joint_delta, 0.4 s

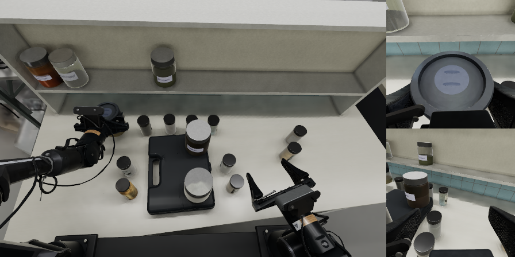R joints 13 1 1 -2 16 -5, 174 -248 192, 94 28 -19, 31 -94 12, 100. L joints -15 99 -33 -23 -34 13, 412 236 126, 88 -1 -47, -1 -100 0, 85. Camera 14 -21 694, 51 -5 -86, -5 -100 3

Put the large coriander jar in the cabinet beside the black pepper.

L603394400803728287459
